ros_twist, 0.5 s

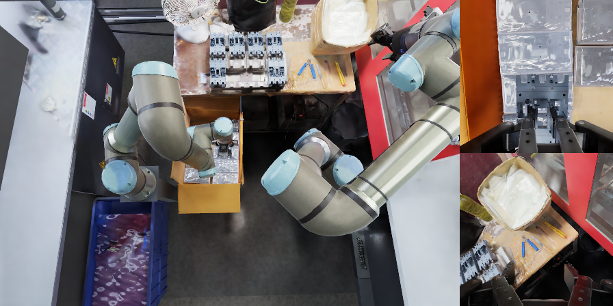R 368 -481 416, 47 1 -88, -59 -74 -32, 65. L 204 34 -131, 0 0 -100, 7 100 0, 20. Camera -143 21 1109, 24 -1 -97, -3 -100 0

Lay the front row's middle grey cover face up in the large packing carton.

right_twist: {linear: {x: -0.009, y: 0.002, z: -0.001}, angular: {x: 0.01, y: 0.06, z: 0.00}}
right_gripper: {position: 0.065}
left_twist: {linear: {x: -0.001, y: 0.003, z: -0.014}, angular: {x: 0.00, y: 0.00, z: 0.00}}
left_gripper: {position: 0.000}
